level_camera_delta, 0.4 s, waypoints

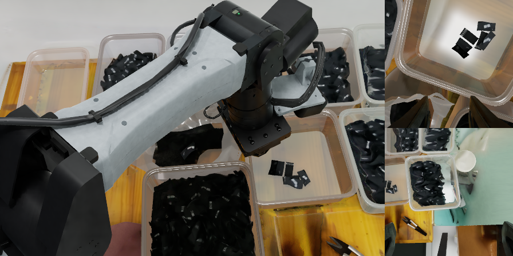R 318 403 262, 0 89 46, 100 1 -2, 98. L 44 598 348, 10 99 10, 40 5 -91, 38. Camera 703, -7 85 53, 100 8 0

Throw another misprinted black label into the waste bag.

R500500500 L526512506505546504501
